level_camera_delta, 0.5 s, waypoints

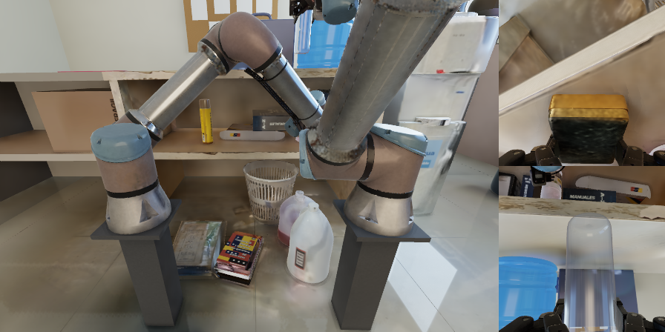R 187 -185 859, -7 31 95, -100 0 -7, 53. L 367 311 1042, 36 76 54, -84 1 54, 59. Camera 333, 0 38 92, 100 1 0

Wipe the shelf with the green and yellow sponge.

R500500500500500500460 L454503501499492501460
